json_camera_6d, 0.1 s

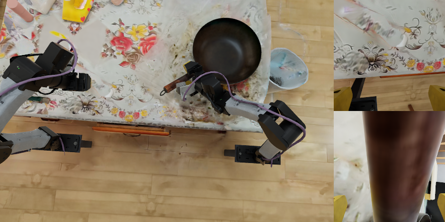R 87 -166 996, -59 -57 57, -12 -64 -76, 94. L -338 -104 817, 9 -2 100, 99 5 -9, 79. Camera 1036, 4 -17 -98
{"right": {"position": [0.087, -0.166, 0.996], "rotation": [-0.800, 0.516, -0.306, -0.119, -0.637, -0.762], "gripper": 0.094}, "left": {"position": [-0.338, -0.104, 0.817], "rotation": [0.050, -0.999, -0.020, 0.994, 0.052, -0.093], "gripper": 0.079}}

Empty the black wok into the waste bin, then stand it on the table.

{"right": {"position": [0.109, -0.144, 0.990], "rotation": [-0.806, 0.506, -0.308, -0.127, -0.655, -0.745], "gripper": 0.094}, "left": {"position": [-0.338, -0.104, 0.817], "rotation": [0.049, -0.999, -0.020, 0.995, 0.051, -0.092], "gripper": 0.080}}
